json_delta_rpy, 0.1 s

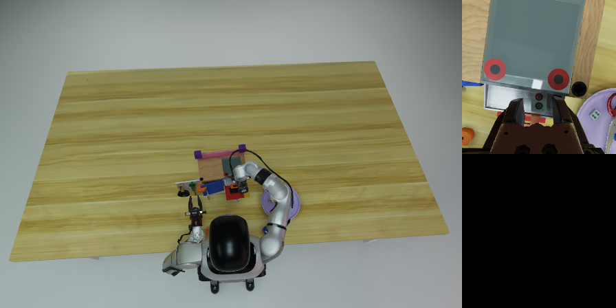R 334 -45 208, 24 4 -97, 26 -96 2, 28. L 279 160 128, 99 10 8, -10 100 0, 26. Camera -110 -7 1299, 46 -1 -89, -4 -100 -1

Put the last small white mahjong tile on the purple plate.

{"right": {"position": {"x": -0.4, "y": 0.2, "z": 0.2}}, "left": {"grip": 0.33}}
